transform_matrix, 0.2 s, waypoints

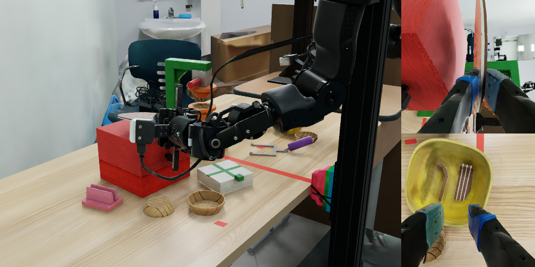R 282 -299 96, 41 -1 -91, -3 -100 -1, 18. L 334 252 172, 92 -37 -12, 5 -18 98, 4. Camera -266 912 470, 56 -75 -34, -80 -60 -1
right matrix: 0.913 -0.027 0.406 0.282 -0.027 -1.000 -0.005 -0.299 0.406 -0.006 -0.914 0.096; gripper: 0.018
left matrix: 0.382 0.055 0.923 0.334 0.913 -0.180 -0.367 0.252 0.146 0.982 -0.119 0.172; gripper: 0.004

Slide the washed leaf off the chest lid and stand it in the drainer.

left matrix: 0.354 0.058 0.934 0.339 0.882 -0.353 -0.312 0.282 0.311 0.934 -0.176 0.209; gripper: 0.000
